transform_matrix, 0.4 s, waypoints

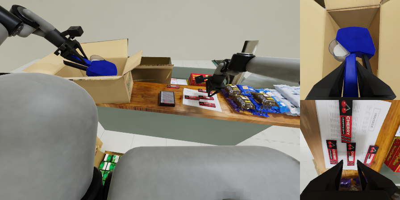R 487 -299 47, 0 -1 -100, 98 -18 0, 38. L 531 384 237, 19 -46 -87, -98 -8 -17, 29. Base. Camera 65 59 431, 69 0 -72, 0 -100 -1
right matrix: 0.176 0.984 0.001 0.487 0.984 -0.176 -0.007 -0.299 -0.007 0.002 -1.000 0.047; gripper: 0.038
left matrix: -0.008 -0.983 0.186 0.531 -0.885 -0.079 -0.459 0.384 0.466 -0.168 -0.869 0.237; gripper: 0.029
base: 0.000 0.000 0.000

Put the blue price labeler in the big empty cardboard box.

right matrix: 0.176 0.984 0.001 0.487 0.984 -0.176 -0.008 -0.299 -0.007 0.003 -1.000 0.048
left matrix: 0.041 -0.999 0.036 0.546 -0.957 -0.049 -0.285 0.394 0.287 -0.023 -0.958 0.128; gripper: 0.000
